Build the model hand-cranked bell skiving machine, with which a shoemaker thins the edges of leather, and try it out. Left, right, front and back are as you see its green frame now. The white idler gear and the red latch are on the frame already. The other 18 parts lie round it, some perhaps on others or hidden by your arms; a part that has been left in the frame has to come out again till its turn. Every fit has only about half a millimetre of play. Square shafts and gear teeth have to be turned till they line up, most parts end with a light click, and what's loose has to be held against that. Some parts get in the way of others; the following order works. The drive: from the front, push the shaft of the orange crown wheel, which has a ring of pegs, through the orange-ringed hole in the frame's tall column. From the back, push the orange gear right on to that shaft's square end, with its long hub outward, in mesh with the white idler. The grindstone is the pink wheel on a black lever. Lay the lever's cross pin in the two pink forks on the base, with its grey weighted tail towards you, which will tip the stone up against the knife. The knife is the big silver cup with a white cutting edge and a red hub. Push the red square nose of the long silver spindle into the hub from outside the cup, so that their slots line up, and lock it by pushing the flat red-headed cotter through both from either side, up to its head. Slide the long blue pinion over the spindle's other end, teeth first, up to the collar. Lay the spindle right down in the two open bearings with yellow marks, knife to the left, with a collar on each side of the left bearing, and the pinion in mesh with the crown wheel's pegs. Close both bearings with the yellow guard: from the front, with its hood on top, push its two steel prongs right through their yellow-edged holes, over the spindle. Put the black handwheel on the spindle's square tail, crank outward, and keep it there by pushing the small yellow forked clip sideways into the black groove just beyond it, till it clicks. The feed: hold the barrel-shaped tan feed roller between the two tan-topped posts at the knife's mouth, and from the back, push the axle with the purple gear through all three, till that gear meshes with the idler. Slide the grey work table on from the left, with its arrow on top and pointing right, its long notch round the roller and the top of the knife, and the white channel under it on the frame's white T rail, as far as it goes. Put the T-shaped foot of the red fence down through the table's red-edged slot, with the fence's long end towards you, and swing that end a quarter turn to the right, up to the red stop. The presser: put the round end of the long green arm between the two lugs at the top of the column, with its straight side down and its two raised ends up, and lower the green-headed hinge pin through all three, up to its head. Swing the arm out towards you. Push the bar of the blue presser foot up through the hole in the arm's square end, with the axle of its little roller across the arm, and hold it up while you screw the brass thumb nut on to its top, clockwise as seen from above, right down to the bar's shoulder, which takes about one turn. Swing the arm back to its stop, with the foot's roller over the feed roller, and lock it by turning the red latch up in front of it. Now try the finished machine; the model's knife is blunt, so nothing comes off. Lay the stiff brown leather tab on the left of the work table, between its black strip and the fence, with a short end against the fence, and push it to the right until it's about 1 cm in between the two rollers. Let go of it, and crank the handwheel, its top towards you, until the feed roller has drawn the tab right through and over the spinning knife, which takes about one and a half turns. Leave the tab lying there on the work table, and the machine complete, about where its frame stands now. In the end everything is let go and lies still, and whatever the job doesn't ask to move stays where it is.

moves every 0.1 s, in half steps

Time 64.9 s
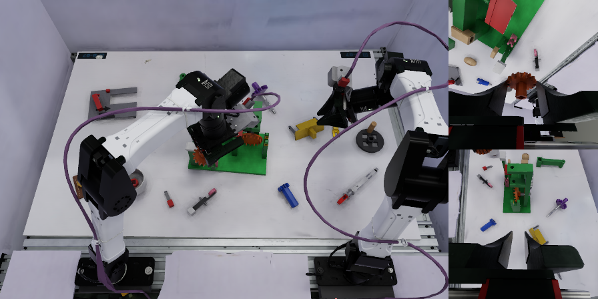C561 R556687378413548514515498599025 L486698356507600507548503412062

L572496458502520497490
L569500459502518497490
L577506454502520497490
L567502462503516495490
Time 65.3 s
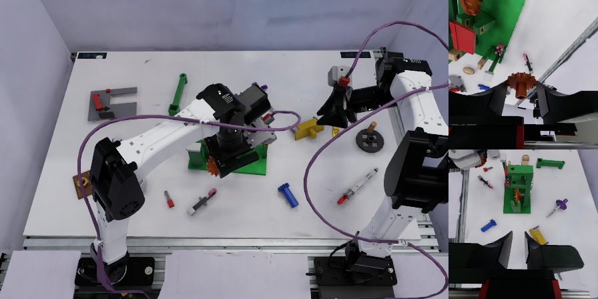C561 R556687378413547514515498599025 L495700349506600505537502407062

L569514463503514495490
L565524466503510495490
L573536460500512496490
L558532466499508497490
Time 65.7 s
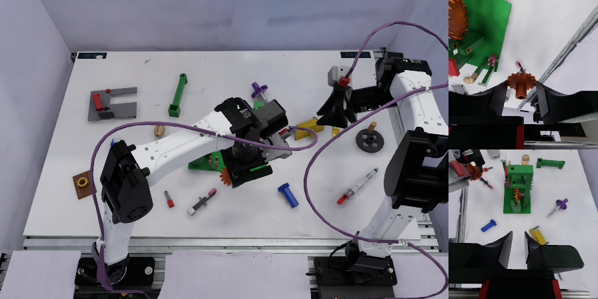C561 R556687378413547514515498599025 L503705344507600505529502404062

L547546465498504499490
L538556469497500501490
L537572466496500503490
L535558471
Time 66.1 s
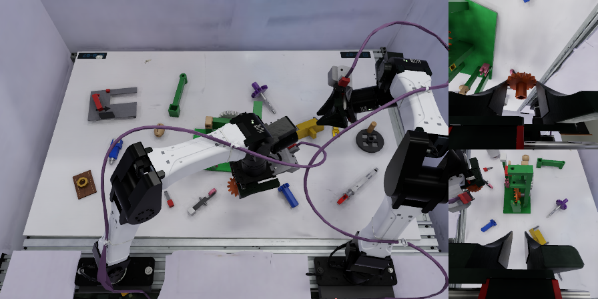C561 R556687378413547514515498599025 L507714340505600503526501403062

L531564469498500503490
L525564473499498502490
L523568472499496502490
L521560475
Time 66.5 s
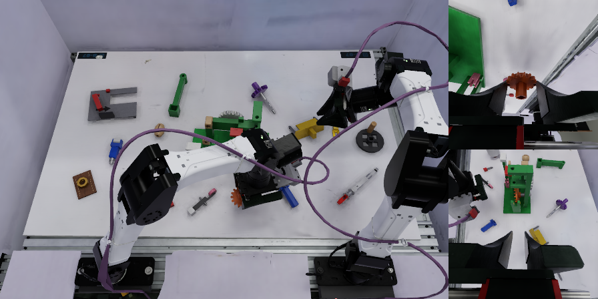C561 R556687378413547514515498599025 L509724336501600501525500403062

L520552477499496502490
L519540483
L516536484498496499490
L513532482
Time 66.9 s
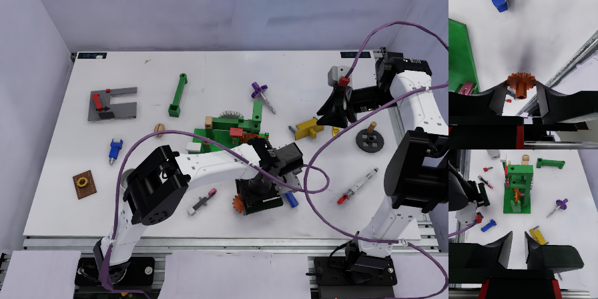C561 R556687378413547514515498599025 L510731335501600500525500403062

L512522484
L511518485
L510516487
L510518487
